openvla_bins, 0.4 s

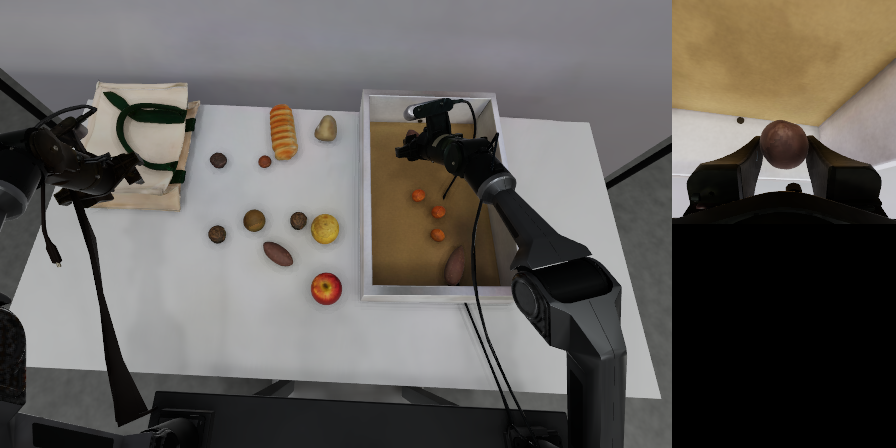R 184 -190 772, -18 -33 93, -96 24 -10, 38. L -404 -73 636, -9 6 99, -85 52 -11, 56. Camera 758, 0 -35 -94

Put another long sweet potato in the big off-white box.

165 141 194 119 136 147 85 128 128 128 128 128 128 146
